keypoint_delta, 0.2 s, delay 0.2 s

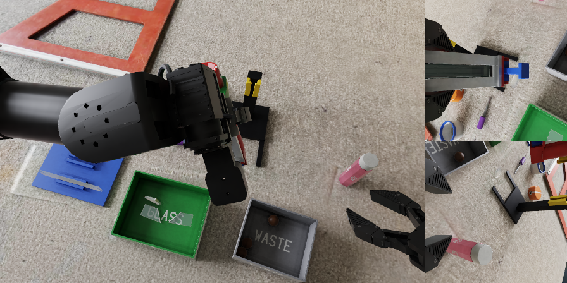R 302 653 152, -44 66 61, 82 3 57, 63. L 17 539 285, 17 86 48, -96 26 -13, 52. Camera 761, 0 91 41, 100 0 0

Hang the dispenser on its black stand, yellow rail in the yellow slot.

R531503551519509514519504498 L547493496507441575483472539
